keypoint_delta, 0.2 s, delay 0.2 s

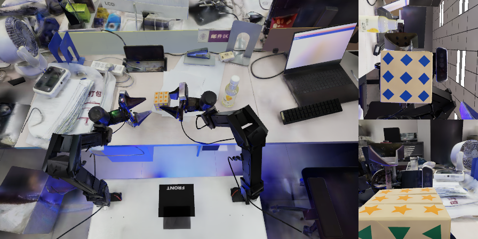R -84 737 486, -99 -15 3, 3 3 100, 57. L -153 736 463, 94 -8 34, -10 -99 4, 88. Camera 951, -2 88 48, 100 2 0

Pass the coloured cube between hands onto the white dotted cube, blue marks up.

R500497499500500543499496462 L500498500500500499500500501
